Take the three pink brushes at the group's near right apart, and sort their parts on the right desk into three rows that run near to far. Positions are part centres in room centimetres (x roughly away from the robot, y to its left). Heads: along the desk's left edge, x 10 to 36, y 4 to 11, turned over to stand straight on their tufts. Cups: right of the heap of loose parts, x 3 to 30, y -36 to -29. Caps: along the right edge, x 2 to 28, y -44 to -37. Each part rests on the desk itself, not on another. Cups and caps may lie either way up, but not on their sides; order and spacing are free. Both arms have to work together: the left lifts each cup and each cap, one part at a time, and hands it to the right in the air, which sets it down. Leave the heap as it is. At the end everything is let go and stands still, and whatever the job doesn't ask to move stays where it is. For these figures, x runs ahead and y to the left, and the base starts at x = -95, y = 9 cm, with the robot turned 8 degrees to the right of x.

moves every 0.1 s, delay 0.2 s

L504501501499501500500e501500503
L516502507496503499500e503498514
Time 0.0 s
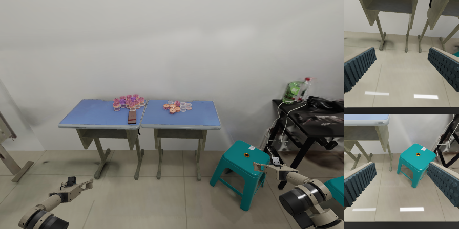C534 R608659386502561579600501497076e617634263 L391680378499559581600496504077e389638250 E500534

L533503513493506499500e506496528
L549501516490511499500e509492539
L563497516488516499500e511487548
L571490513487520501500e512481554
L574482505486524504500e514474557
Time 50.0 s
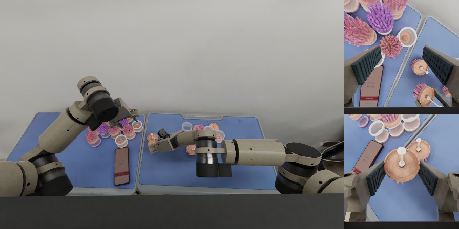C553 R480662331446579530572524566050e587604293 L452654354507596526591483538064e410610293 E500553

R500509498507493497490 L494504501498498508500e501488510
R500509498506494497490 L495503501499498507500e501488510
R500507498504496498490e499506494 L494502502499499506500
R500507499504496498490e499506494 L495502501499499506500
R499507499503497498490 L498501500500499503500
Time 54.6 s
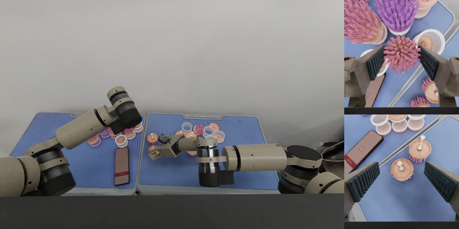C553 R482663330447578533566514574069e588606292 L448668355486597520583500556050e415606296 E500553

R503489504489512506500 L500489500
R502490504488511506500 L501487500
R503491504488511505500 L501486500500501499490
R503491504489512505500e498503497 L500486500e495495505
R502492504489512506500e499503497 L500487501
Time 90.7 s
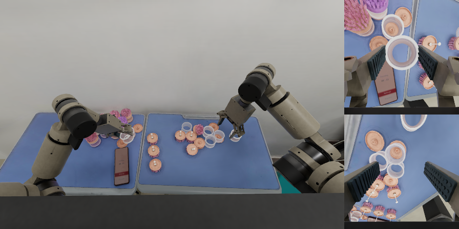C553 R558655345490599498552504415068e599603298 L451657341526593525596472507048e409623278 E500553

R488496497495506505500 L514498497496497490490
R489496497496506505500 L514498497496497490490
R489497497496506506500 L514498497496498490490e493502498
R488497497495506506500 L514498497496498490490e491502499
R488496497495506506500 L512498498497497491490
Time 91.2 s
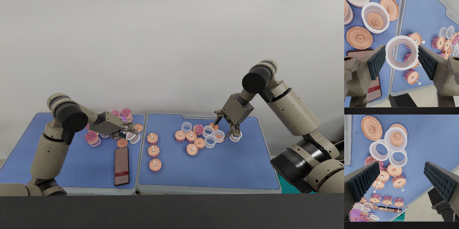C553 R551653343477597491541501409068e598602299 L460655340544588519587453515048e410624276 E500553

R489496497495506506500 L513498497497497491490
R489496497495506506500 L514498497496498490490
R488496497496506505500 L514497497496498490490e494503497
R488496497496506505500 L513497498496497490490e491503497
R489496497495506506500 L512499498496497490490
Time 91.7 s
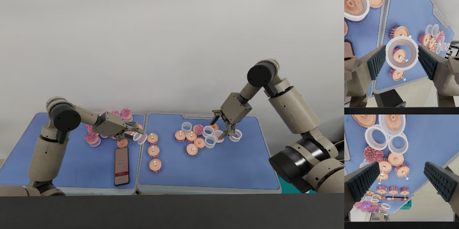C553 R545651341466593486530496405068e597603299 L467654339559579517576439523048e409626273 E500553

R489496497495506506500 L513499497496497490490
R489497497496506506500 L513498497496498491490
R488497497496506506500 L513497497496498491490e495503495
R488496496495506506500 L514497497496497490490e493504494
R489496496495506505500 L513499497496498490490
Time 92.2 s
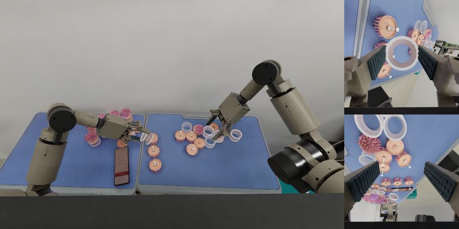C553 R539649340455588483520492402068e597604298 L474653337571569515564429530048e408627270 E500553

R489496497495506505500 L513499497496498490490
R488496497495506506500 L513498497496497490490
R488497497496506506500 L513498497496497491490
R489497497496506506500 L513498497496498491490e494504494
R489496497495506506500 L514497497496498490490e492504494
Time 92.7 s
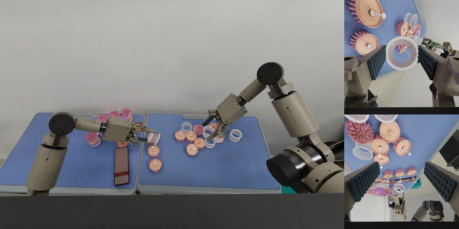C553 R533647338443580481509483402068e596607296 L482651336583555514546420539048e408630266 E500553

R489496497495506505500 L512499497496498491490
R488496497496506505500 L513498497496498490490
R488496497496506506500e505507495 L514497497496497490490
R489496497495505506500e506506495 L513498498496497490490e497503492
R490497497495505505500 L513498497496498490490e494503494
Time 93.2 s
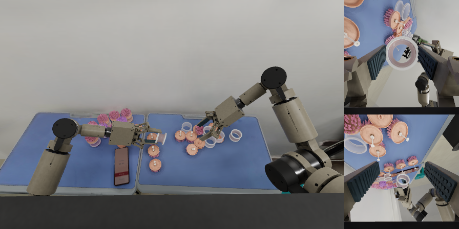C553 R526644336432571482500475403068e596610293 L489650335591539514528416547048e408631262 E500553

R489496497496506505500 L512499497496498492490
R490497497496505505500 L511498498497498492490
R494498498497503504500 L508498498498499494490
R495497498498503503500 L507498498498498495490e494502497
R494496498497504503500 L508497499498498494490e492502497
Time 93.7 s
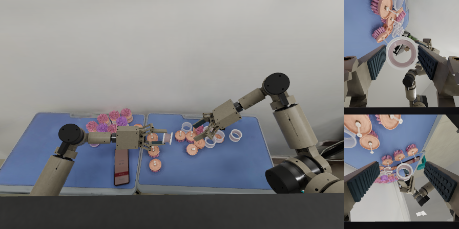C553 R522643335426565483494468405068e596613290 L495649334595526516514416552048e408632258 E500553

R493496498497504503500 L507498497497499494490
R494496499498503503500 L506497499497499494490
R495497499498503503500e506503497 L506498499498499495490
R497498499499502502500e508502498 L504499499499499497490
R496497498498502502500 L506495499498499495490e495501499
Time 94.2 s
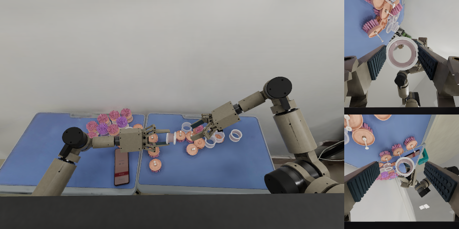C553 R518641334420559486489463408068e596616287 L499647333597515518503417556048e407633257 E500553

R492493498496504504500 L509491499497498492490e495502498
R491491498496505505500 L509491498497498492490
R492491498496505505500 L509491498497498492490
R496496498498503503500 L506495499498499495490
L502499499
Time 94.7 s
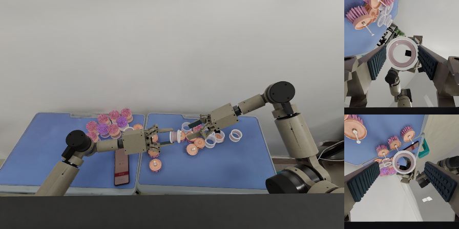C553 R515638334416553488486457411068e596618285 L503643332598505520492420559048e408633255 E500553

hold
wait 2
R495502499
R490505497
R488507496
R489507496 Le490501502
